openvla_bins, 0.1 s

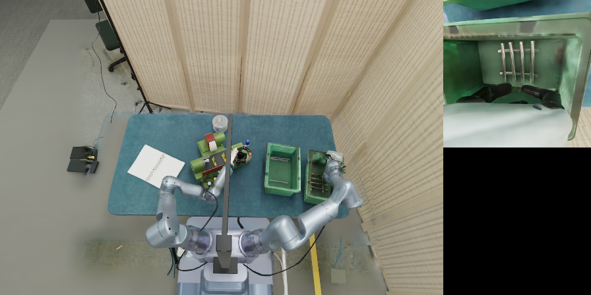R 579 102 1355, -5 70 72, 24 -69 69, 14, tips 0 106 102, -20 122 130, -26 79 87, -42 75 79, -59 69 78. L 155 39 1312, 99 -12 4, -13 -87 48, 22, tips 1 94 114, 21 119 144, 30 69 105, 44 68 91, 58 62 77. Camera 1407, -2 -48 -88

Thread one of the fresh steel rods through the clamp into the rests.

128 129 132 128 128 128 55 128 128 128 128 128 128 128 128 128 128 128 128 128 128 128 128 128 128 128 128 128 0 128 128 128 128 128 128 128 128 128 128 128 128 128 128 128
